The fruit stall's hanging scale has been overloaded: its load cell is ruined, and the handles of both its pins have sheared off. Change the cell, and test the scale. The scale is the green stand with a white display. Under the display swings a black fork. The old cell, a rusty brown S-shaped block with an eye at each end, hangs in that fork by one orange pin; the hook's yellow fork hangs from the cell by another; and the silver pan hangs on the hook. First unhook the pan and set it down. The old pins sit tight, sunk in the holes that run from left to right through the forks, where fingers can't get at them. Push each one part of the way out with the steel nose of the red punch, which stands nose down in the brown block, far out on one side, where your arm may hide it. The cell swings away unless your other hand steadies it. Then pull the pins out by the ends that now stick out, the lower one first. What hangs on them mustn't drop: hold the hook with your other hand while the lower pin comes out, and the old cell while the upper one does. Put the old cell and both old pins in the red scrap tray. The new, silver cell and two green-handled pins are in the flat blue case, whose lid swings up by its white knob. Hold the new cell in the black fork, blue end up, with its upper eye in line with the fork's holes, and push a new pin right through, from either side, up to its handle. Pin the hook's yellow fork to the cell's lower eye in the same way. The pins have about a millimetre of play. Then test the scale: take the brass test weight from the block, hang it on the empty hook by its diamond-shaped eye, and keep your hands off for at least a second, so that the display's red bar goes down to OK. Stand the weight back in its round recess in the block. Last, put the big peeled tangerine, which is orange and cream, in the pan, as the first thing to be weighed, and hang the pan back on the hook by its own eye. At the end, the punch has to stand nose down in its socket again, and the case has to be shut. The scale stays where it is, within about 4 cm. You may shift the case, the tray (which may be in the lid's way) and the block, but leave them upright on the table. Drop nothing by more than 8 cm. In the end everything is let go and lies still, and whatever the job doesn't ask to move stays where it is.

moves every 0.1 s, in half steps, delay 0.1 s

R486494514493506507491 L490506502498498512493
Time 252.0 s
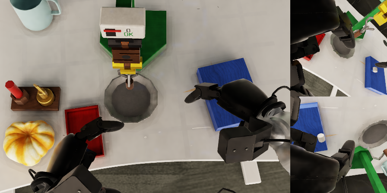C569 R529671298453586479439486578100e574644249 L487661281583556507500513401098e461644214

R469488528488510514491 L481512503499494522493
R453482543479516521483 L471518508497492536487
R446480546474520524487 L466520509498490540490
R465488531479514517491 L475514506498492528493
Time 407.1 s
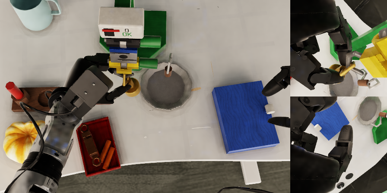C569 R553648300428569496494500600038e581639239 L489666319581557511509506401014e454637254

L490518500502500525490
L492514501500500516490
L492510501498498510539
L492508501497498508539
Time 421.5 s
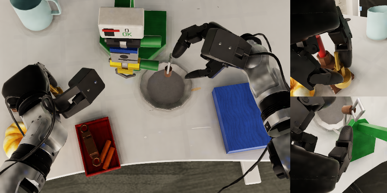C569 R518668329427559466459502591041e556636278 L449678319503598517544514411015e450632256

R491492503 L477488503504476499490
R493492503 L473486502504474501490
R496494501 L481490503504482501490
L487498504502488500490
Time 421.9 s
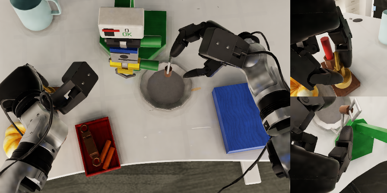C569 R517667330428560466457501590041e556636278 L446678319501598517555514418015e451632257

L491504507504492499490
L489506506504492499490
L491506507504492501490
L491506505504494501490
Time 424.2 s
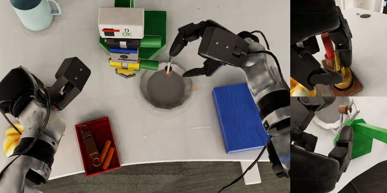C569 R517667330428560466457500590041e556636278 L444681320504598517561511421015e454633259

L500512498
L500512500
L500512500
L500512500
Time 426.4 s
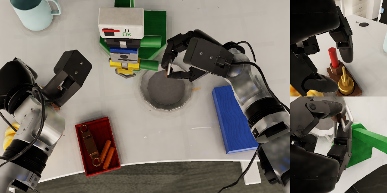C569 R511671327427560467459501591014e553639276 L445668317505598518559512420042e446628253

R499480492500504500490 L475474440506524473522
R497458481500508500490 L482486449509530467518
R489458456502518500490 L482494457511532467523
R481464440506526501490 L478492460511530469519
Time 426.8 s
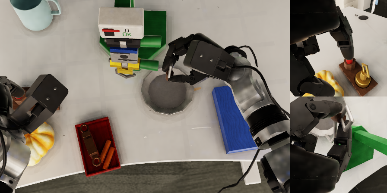C569 R511669323426560469464503593014e555642270 L440668305522596516548504412058e439625241

R484476449506524501490 L480492473510520477514
R482478449506524499490 L476492470509518479518
R480484442506526499490 L471496463508520477516
R482488445504522501490 L469496465507516481513
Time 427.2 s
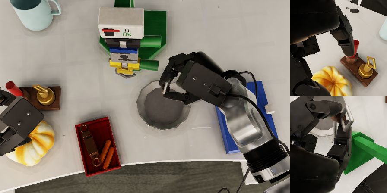C569 R508668312422560482480504598014e555649258 L436668299537592515535501406071e437623235

R485492449506522499490 L474512470507516481520
R486502447506522499490 L477532466507516479518
R486518457504516499490 L486552474504510484520
R491522482506506499490 L498562486501504494515
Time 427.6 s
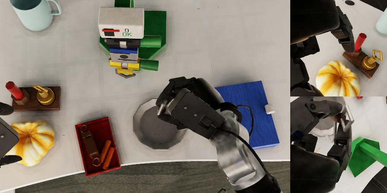C569 R506669303420560493494503600014e553651248 L434673294549586515526502403085e438625234

R494516497 L499542492498500500512
R493508495 L493522491498498502508
R493500495500498502534 L489504490500496500506
R495500493500498502534 L493502495500496500505
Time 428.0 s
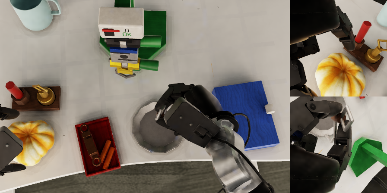C569 R506671303421561495494500600015e552651245 L435678294549586513524501403092e440629237

R495500493500498502527 L493502495500496498505
R495500493500498502517 L493502493498496498505
R517484496498498502512 L495500495
R538468500498498502508 L496498497
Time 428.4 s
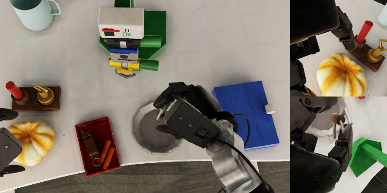C569 R506671303421561495493500600035e553651245 L434679293549586513525501403093e440629236

R558456505499500504507 L498496500
R562458505499502506506
R554464506499502508505
R542472504499502508505
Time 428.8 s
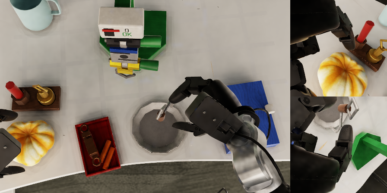C569 R515664304420559494493500600037e558651245 L434678293550586514526501403093e440629236

R536478505499500508505
R532482503499500506505
R528484504
R524486502499500504500
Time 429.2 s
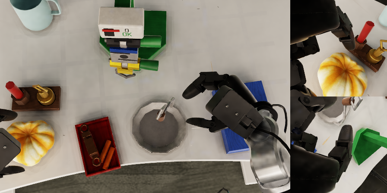C569 R520661304417556493493501600038e560650245 L434678293549586514526501403093e440629236

R522490503
R522490503499500504500
R520490503
R520490503501500504500
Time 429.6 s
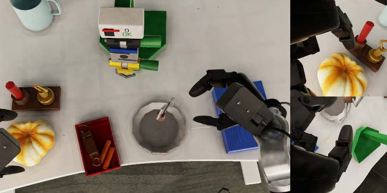C569 R523659305416554493492501600038e562650245 L434678293549586514526501403093e440629236

R516492500
R512496502
R508498501
R508500501
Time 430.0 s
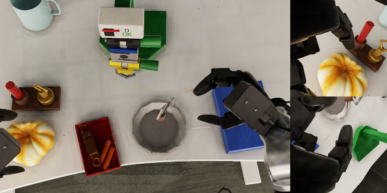C569 R524658305416553493492500600038e562650245 L434678293549586514526501403093e440629236

R506500501
R506500501
R504500501
hold
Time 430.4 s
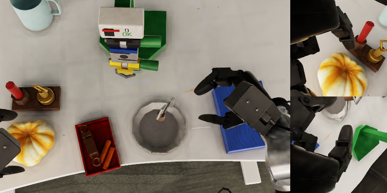C569 R525658305416553493492500600038e563650245 L434678293549586514526501403093e440629236

hold
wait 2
L498504502498508510500
L495508503495514519500
L495514503492524529500
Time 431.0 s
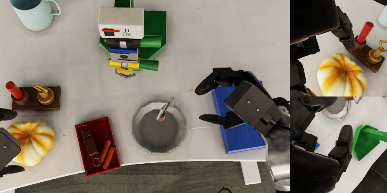C569 R525658305416553493492501600038e563650245 L434678294547587513523502403093e440628237

L496518501489526533500
L496522499491526533500
L498524498491526531500
L503534496493518521500
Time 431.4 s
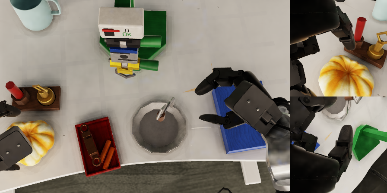C569 R525658305416553493492500600038e563650245 L433680295530595503509501400093e441628241

L510546498494510511500
L515552496495504505500
L513550494
L507534495497504504460
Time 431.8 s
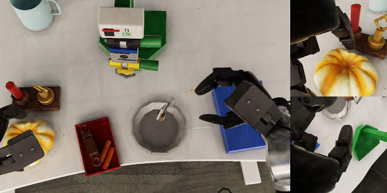C569 R525658305416553493492500600038e563650245 L435688295526596501505500400093e443630244

L505518495498504502460
L501508494498504502460
L503506494496504501460
L503506494496502501460
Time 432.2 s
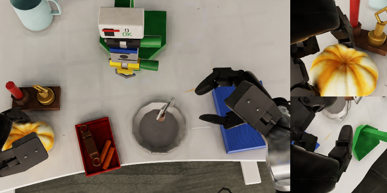C569 R525658305416553493492500600038e563650245 L435689295526597502505500400081e445632246

L503506494496502501460
L503486496
L503466496
L508444501
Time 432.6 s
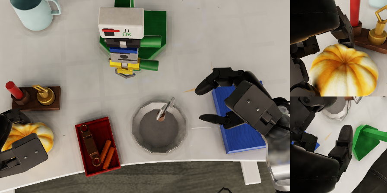C569 R525658305416553493492500600038e563649245 L434688292524597497503496400081e443630244

L514428516507500497490
L519422519507500497490
L524424518507498495490
L518446517507498497490
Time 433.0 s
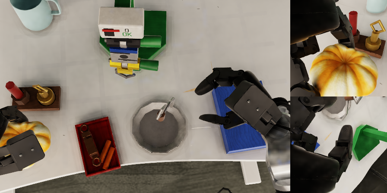C569 R525658305416553493492500600038e563649245 L436678293524597497503496400081e438625237

L510468516507498497490
L502484512505498497490
L498486510504498499490
L498486510506498499490
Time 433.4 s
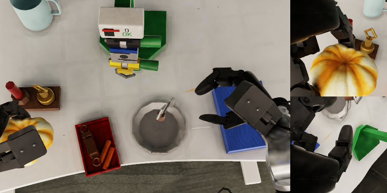C569 R525658305416553493492500600038e563649245 L438676293526597497503496400081e437623236

L496486512506498499490
L497488510
L497494504
hold
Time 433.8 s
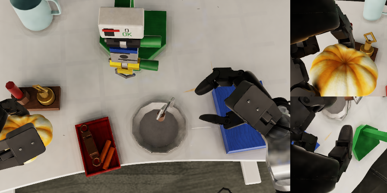C569 R525658305416553493492500600038e563649245 L438674295526597499504498400080e437623236

hold
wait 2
L529500508502502500490
L556498519502506500490
L554500516
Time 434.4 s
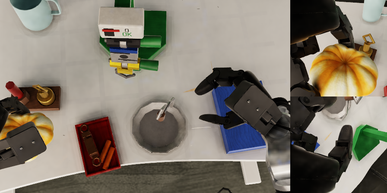C569 R525658305416553493492500600038e563649245 L441673296526596501503500400080e437623236

L562504516500508498490
L568502520502508500490
L583500525504510499490
L583500525504510501490
